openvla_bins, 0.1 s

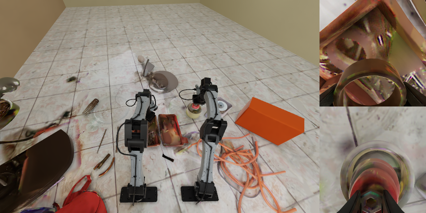R 276 -28 945, -6 29 96, 100 -1 7, 23. L -92 93 889, -2 60 80, 84 45 -31, 63. Camera 841, 3 -64 -77

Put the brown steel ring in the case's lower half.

128 138 137 124 128 128 0 127 128 137 131 129 129 59
